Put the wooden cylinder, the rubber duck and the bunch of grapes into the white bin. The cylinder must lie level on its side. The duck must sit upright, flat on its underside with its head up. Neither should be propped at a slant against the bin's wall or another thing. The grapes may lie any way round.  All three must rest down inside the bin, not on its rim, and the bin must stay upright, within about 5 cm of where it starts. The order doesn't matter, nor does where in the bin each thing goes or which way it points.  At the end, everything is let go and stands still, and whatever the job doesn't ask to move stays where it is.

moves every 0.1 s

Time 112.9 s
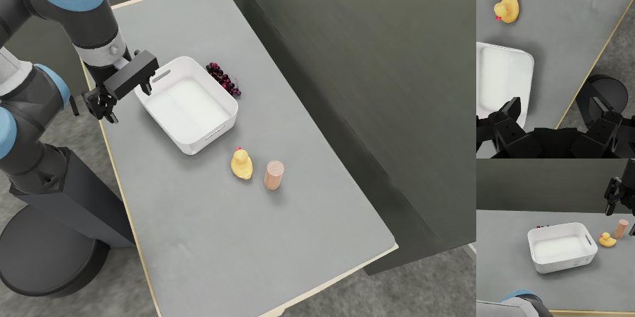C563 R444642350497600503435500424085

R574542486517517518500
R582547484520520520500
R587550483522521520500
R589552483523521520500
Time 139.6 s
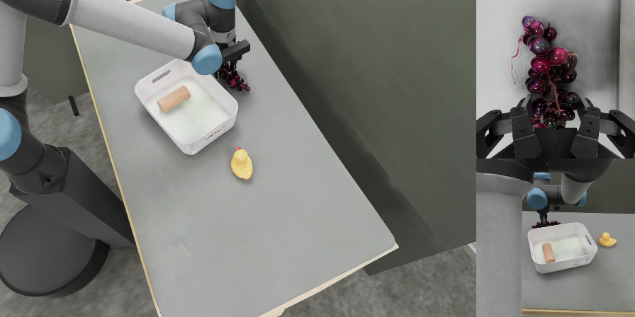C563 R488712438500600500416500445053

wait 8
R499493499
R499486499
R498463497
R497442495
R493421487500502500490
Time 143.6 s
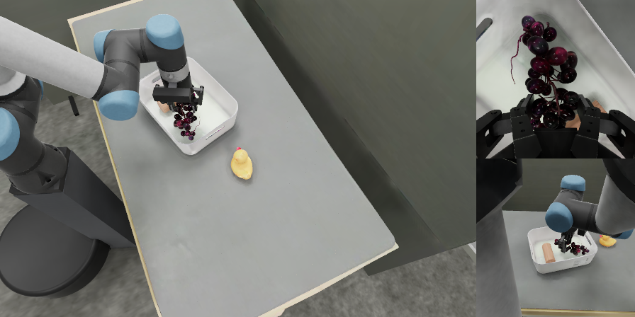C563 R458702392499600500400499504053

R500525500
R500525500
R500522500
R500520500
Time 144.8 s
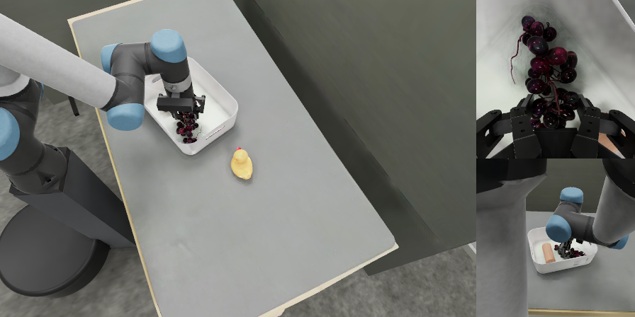C563 R458711392499600500400499504053

hold
hold
R500499500500500499520
R500499500500500499520
R500499500500500499520
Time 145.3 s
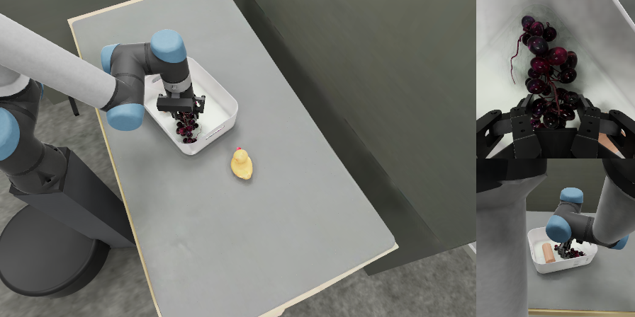C563 R458711392500600500400500504053

R500499500500500499520
R500499500500500500519
R500499500500500500505
hold
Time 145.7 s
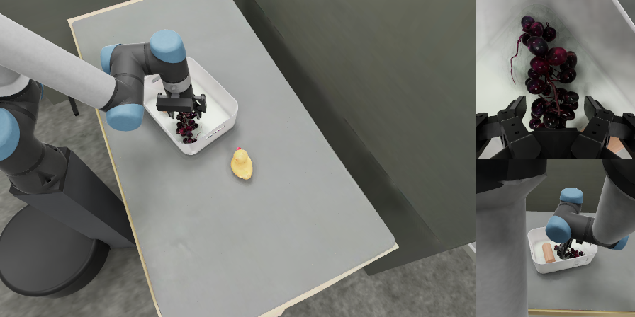C563 R458711392500600500400500504072

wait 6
R502491500
R502482500
R506460496
R510440493500501499500
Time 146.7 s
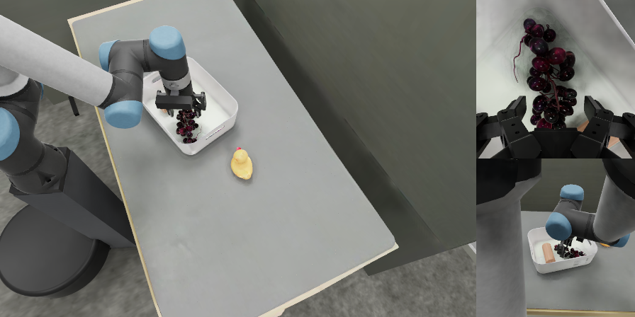C563 R458707391500600500400500504072

R523426481
R535418470500502499500
R552429454
R565442442
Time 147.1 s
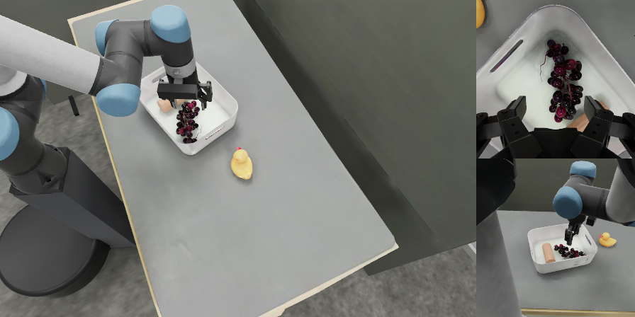C563 R466689385500600500400500506072

R576463433499502500500
R582481428
R584502426499502500500
R583518427500502500500
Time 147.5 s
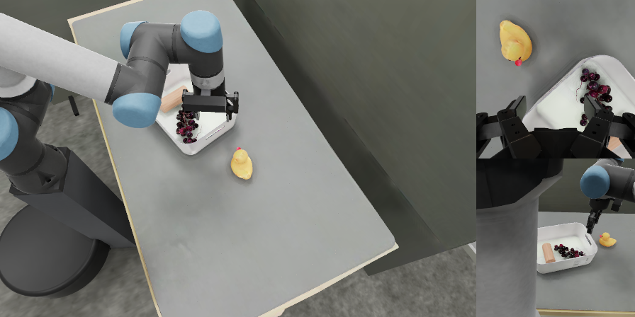C563 R485683369500600500400500507072

R569534438
R556545449500502500500
R538544465
R524540478
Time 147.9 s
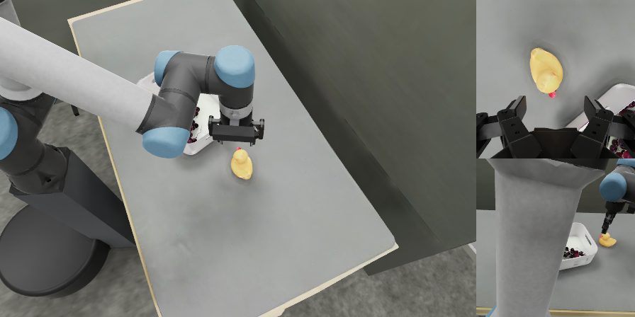C563 R499692356500600500400500509072

R514528488
R508518493
R505511496
R503506498
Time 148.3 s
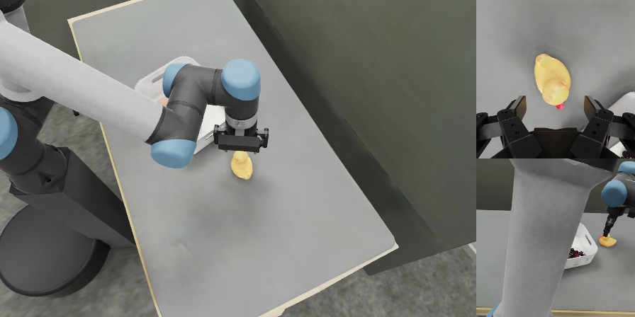C563 R501697354500600500400500509072

R502504498
R502503499
R502502499
R501502499
R501502499
R501502499
R501502499
R501502499
R501502499
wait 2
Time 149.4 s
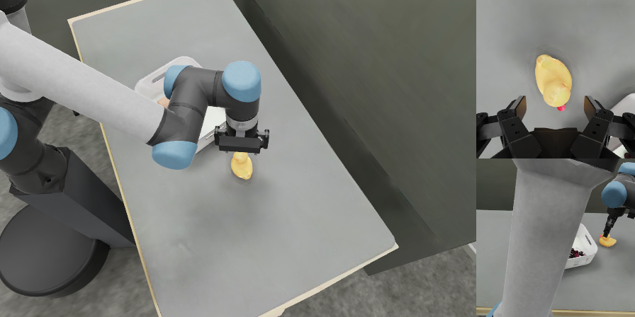C563 R501698354500600500400500509072

hold
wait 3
R500503500
R499506500
R499510499
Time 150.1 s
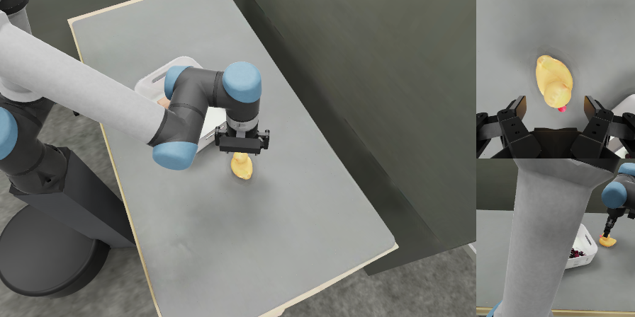C563 R502698354501600500400501509072

R499513499
R498515500
R498517500
R497517500
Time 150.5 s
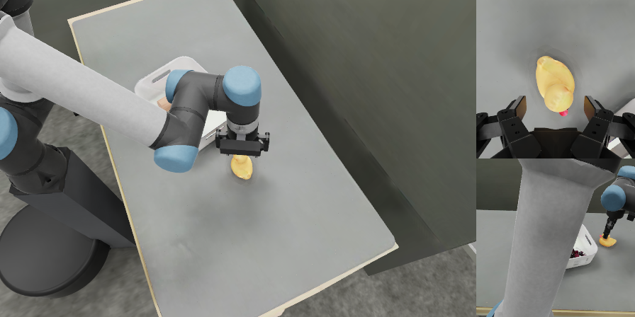C563 R502701353501600500400501509072

R497518500
R497518500
R497518501
R497514501
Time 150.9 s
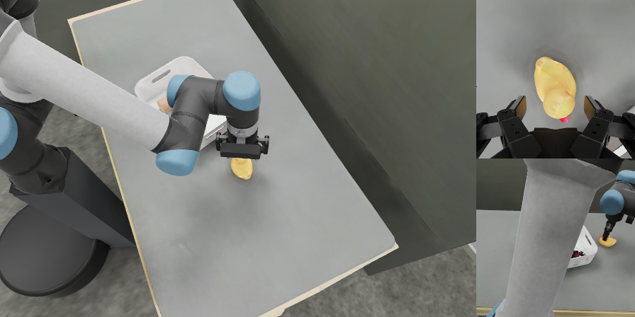C563 R502705353501600500400501509072

R497510501
R497507501
R497505501
R497503501
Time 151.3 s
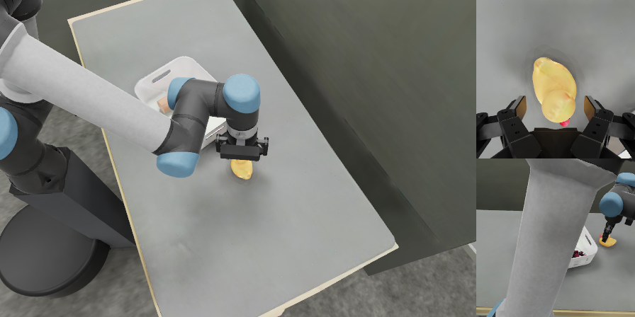C563 R502706353501600500400501509072

R498502501
hold
hold
hold
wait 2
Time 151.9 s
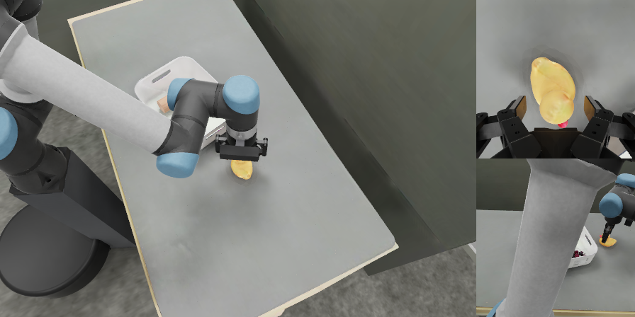C563 R501707353500600500400500509072

R500498500500500500460
R500498500500500500460
R500498500500500500460
hold
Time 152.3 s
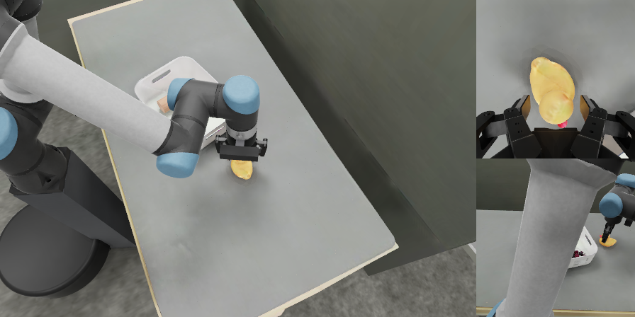C563 R501707353500600500400500509055

R501498500500500500460
R501498500500500500460
R501498500500500500467
R501498500500500500468
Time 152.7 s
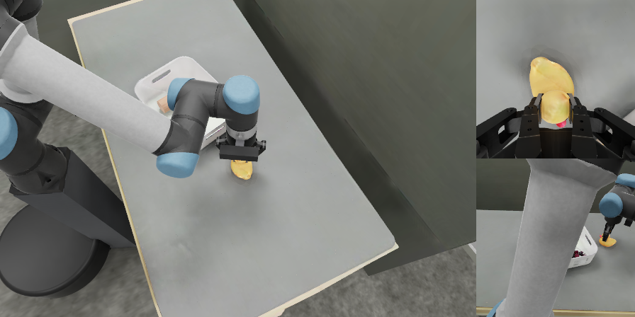C563 R501707353500600500400500509029

R502498500500500499472
R502498500500500499471
R502498500500500499471
R502499500
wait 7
R500493500
R499486500
R498466502500501501490
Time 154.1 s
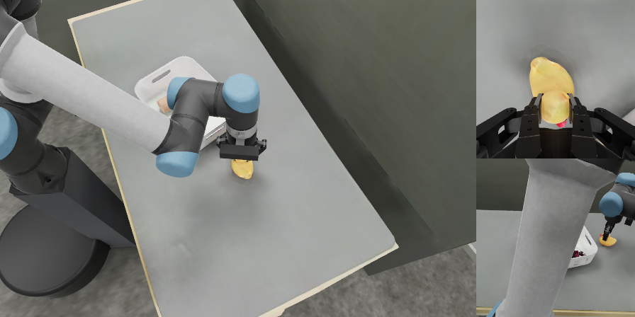C563 R501706353500600500400500509029

R498448503500502501490
R494428510500503500490
R491414516500504500490
R483411529500504500490
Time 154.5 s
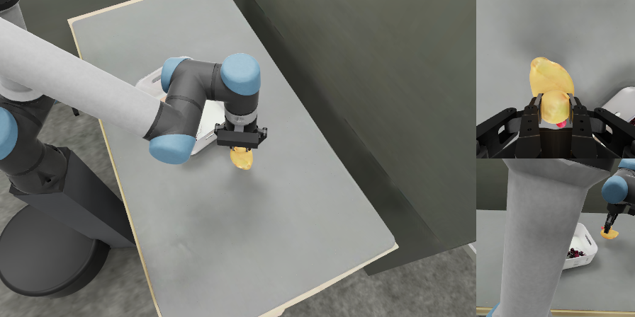C563 R500691355500600500401500511029

R476412541500504500490
R467430558500504500490
R459446571500505500490
R454473580500505500490
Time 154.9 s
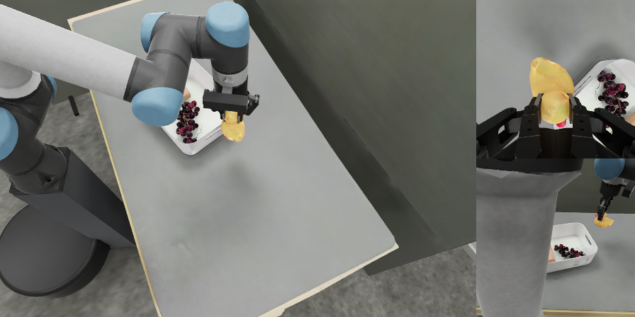C563 R494673368500600500401501515029

R451494585500505500490
R454523578500505501490
R459544570500504501490
R469556551500504501490
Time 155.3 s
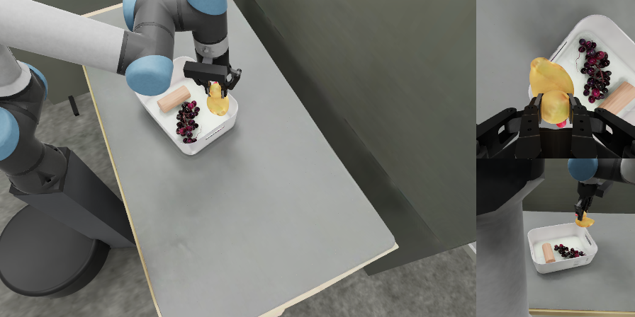C563 R484675387501600500402501519029

R477561536500503501490
R485553521
R490544512
R494530506
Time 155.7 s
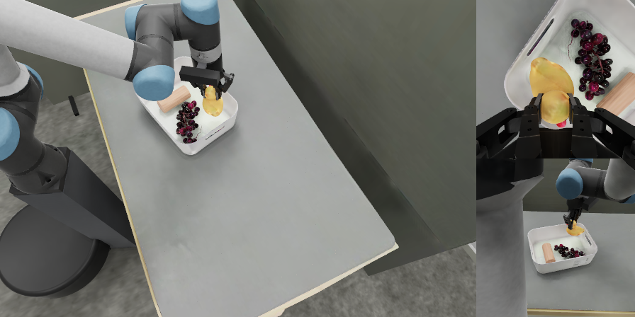C563 R480687394501600500402501521029

R496519502
R497512501
R497507500
R497505500
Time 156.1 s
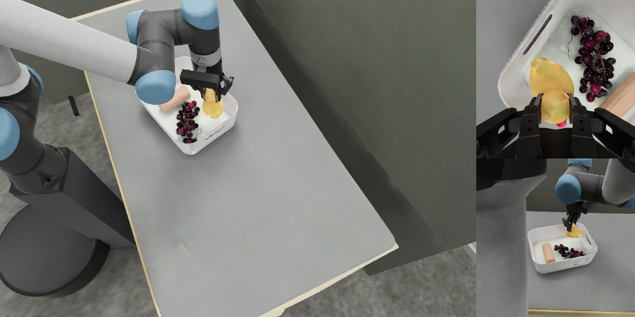C563 R480690394501600500402501521029

R497504500
R497504500
R498504500
R498504500
R499503500
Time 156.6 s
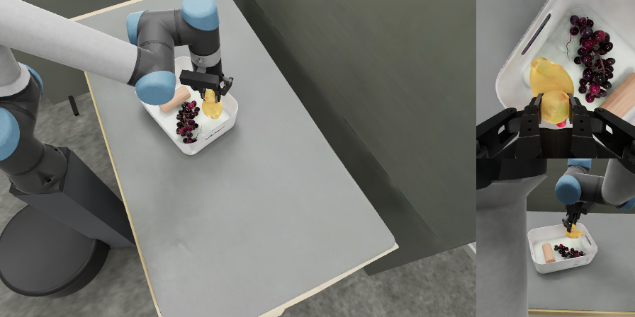C563 R479691395500600500402500521029

R499502500
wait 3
R499504500
R499508500
R499514500
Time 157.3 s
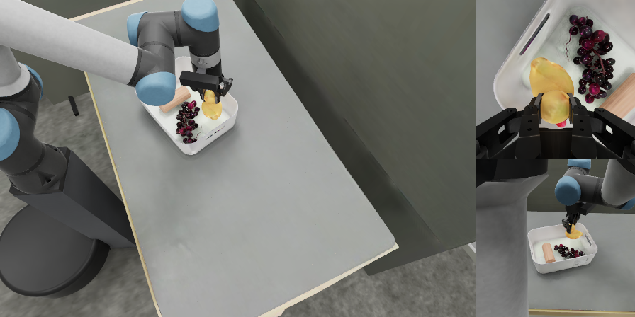C563 R479692395500600500402500521029

R500519500
R500523500
R500525500
R500526500
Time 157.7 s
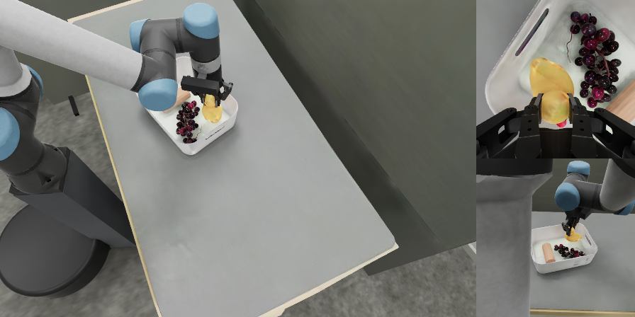C563 R479697395500600500402500521029

R500526499
R500524499
R500521499
R500516500
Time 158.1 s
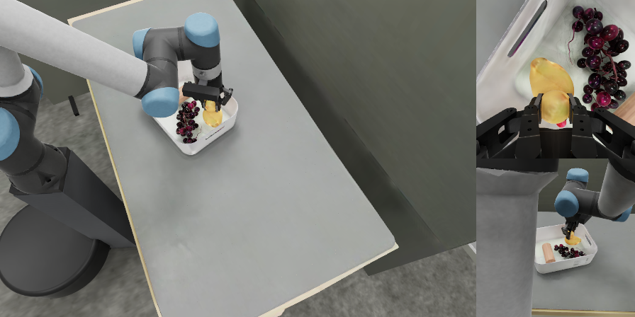C563 R479703395500600500402500521029

R500512500
R500508500
R500505499
R500503499
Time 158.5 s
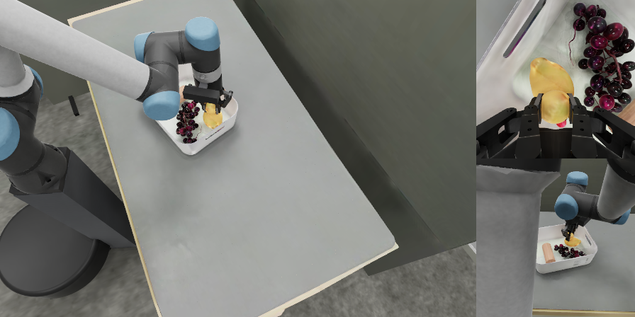C563 R479705395500600500402500521029

R501501499
hold
hold
hold
R501500500500500499527
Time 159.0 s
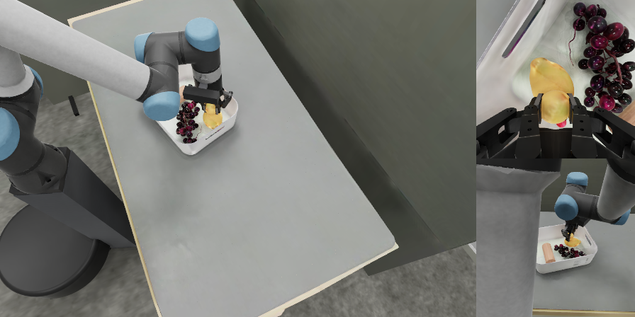C563 R479706395500600500402500521029

R501500500500500499527
R501500500500500499527
R500500500500500500527
R500500499500500500526
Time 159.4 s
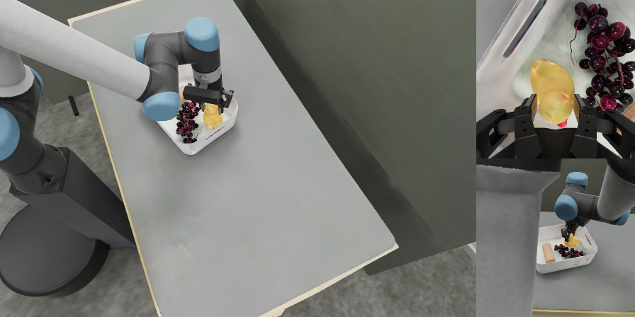C563 R479706395500600500402500521051

R500500499500500500511
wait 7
R499492500
R500485500
R500464501
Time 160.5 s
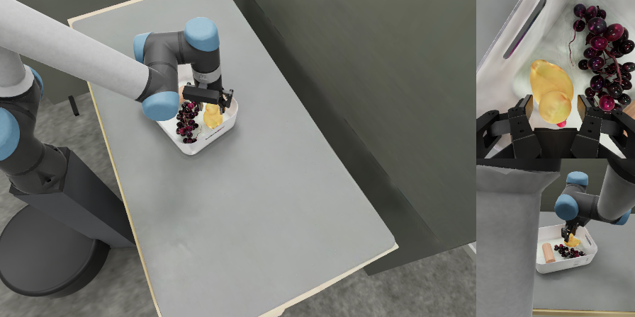C563 R479705394500600500402500521056

R501445501
R501429501
R501418501
R501427501
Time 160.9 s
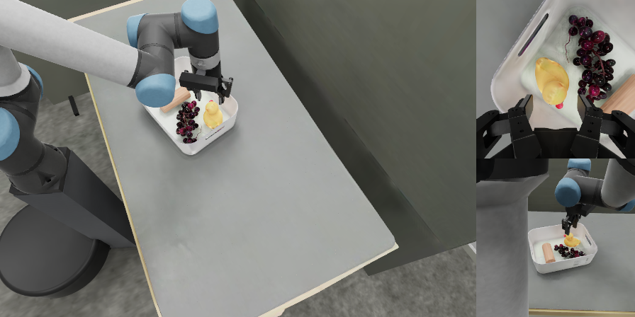C563 R479690394500600500402500521056

R501438501
R501457501
R501473501
R501484501
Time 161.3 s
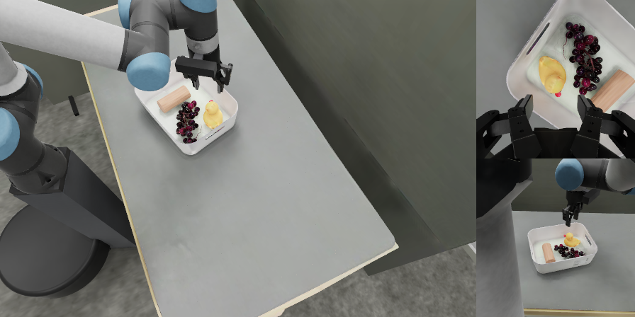C563 R478679394500600500402500521056

R501491501
R502494501
R502495501
R502496501
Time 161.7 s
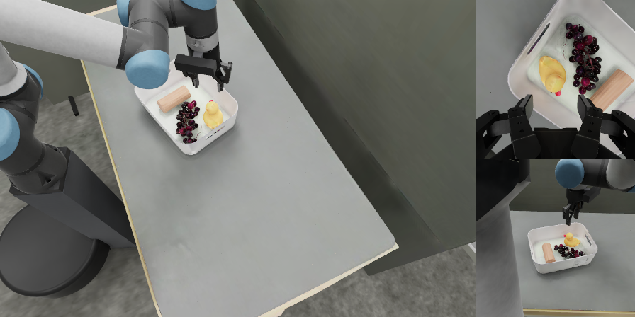C563 R478678394500600500402500521056

R501497501
R501497501
R501498501
R501498501
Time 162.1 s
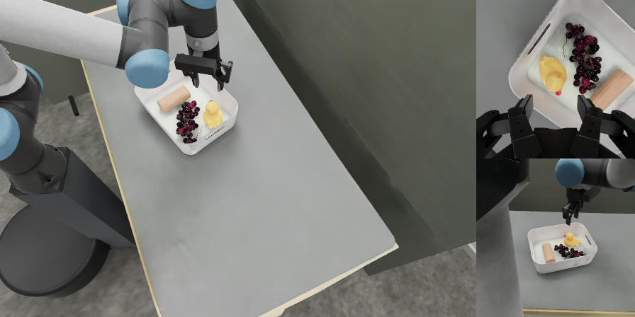C563 R479678394500600500402500521056

hold
hold
hold
hold
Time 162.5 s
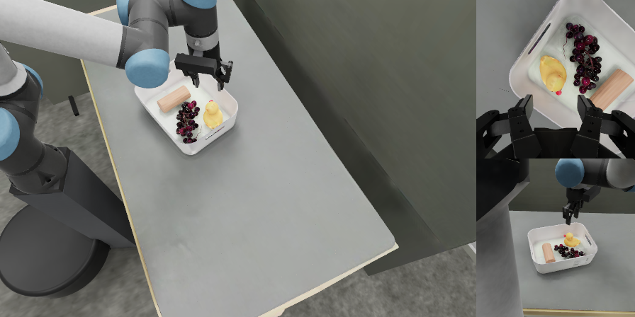C563 R479677394500600500402500521056

hold
hold
hold
hold
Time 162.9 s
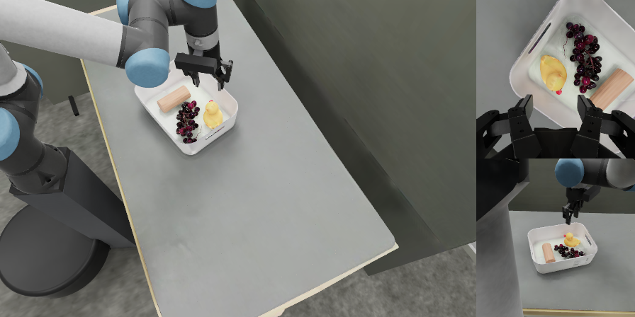C563 R479677395500600500402500521056

done
